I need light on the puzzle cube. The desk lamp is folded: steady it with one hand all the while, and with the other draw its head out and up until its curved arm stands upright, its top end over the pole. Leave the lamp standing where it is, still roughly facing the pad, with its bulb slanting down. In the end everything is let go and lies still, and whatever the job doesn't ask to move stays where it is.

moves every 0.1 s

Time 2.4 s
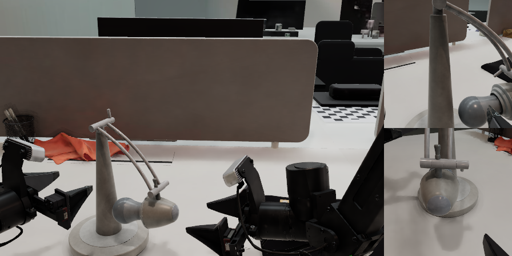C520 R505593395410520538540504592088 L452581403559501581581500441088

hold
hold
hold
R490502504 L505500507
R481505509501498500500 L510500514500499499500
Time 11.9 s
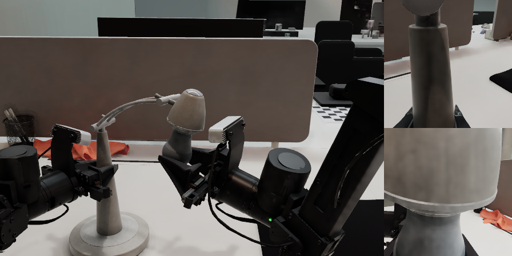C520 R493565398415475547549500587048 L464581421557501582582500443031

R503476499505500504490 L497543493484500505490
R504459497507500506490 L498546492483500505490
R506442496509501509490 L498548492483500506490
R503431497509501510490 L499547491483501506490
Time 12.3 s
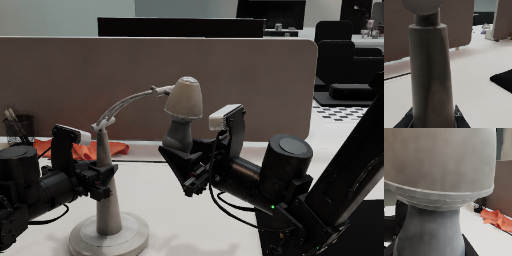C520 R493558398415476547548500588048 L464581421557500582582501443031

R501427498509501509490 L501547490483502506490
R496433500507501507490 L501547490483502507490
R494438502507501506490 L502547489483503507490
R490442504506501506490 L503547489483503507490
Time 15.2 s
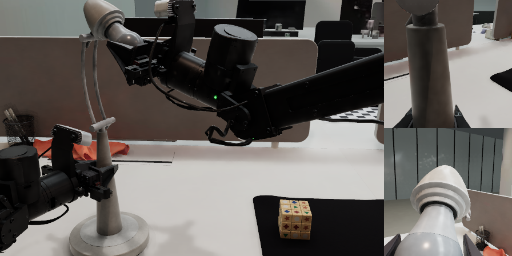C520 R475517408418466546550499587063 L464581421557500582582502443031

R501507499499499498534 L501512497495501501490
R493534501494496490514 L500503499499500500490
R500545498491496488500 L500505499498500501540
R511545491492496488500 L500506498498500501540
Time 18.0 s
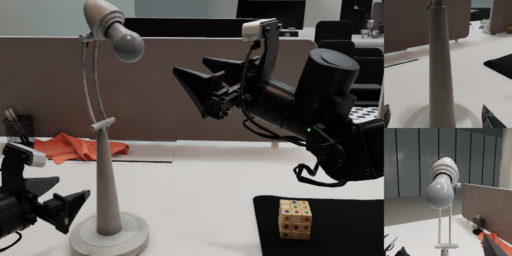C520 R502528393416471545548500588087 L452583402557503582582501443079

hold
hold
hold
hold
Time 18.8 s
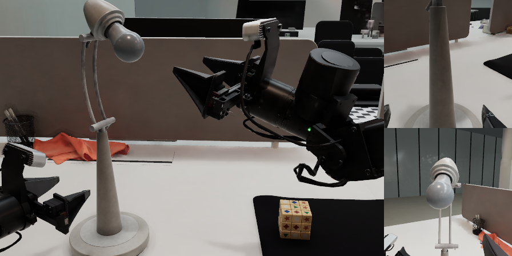C520 R502527393416471545548500588087 L452583402557503582582501443079

done
